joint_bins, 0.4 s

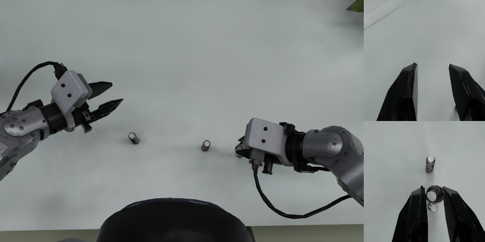R joints -15 -76 15 -38 43 37 43, 201 -107 116, 14 66 -74, 98 -22 0, 17. L joints -54 96 -72 -15 -74 -8 -24, 295 137 146, 52 -73 -43, -81 -58 1, 32. Camera 99 7 718, 24 0 -97, 0 -100 0

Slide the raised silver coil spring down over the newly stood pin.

132 124 128 134 122 120 134 0 128 128 128 127 128 128 128 102
